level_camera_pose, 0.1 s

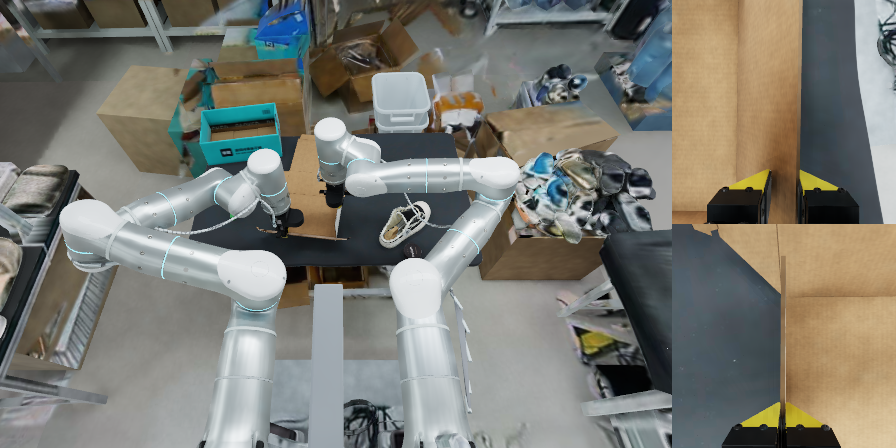R -17 1174 824, 4 100 -1, -99 4 14, 2. L -229 1192 704, 0 100 -1, -13 -1 -99, 18. Camera 1266, -2 85 53, 100 2 0
R496793456504600499401504514002 L443798426500600499487499401018

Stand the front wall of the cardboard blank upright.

R496793456504600499401504514000 L443796429500600500487500401012
